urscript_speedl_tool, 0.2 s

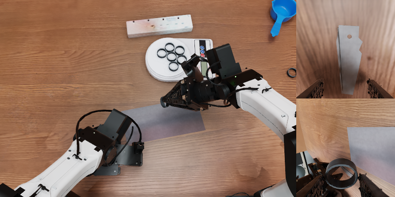R 44 787 269, -81 58 -3, 58 82 0, 31. L -123 878 120, 0 100 1, 2 1 -100, 43. Camera 901, -1 94 33, 100 1 0

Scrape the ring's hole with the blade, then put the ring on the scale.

speedl(in_tool([0.000, 0.000, 0.000, 0.00, 0.00, 0.00]), a=5) # right
rq_move(255) # right
speedl(in_tool([-0.001, 0.003, 0.054, 0.00, 0.00, 0.00]), a=5) # left
rq_move(130) # left
